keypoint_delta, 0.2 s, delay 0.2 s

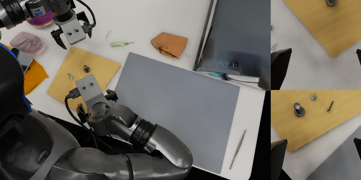R -117 669 173, -29 80 52, 88 1 48, 80. L -181 668 362, 13 96 -23, -88 0 -48, 79. Camera 749, 0 96 29, 100 0 0

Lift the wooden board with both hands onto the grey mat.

R485499498498503492504502500 L493499500488499501503500492
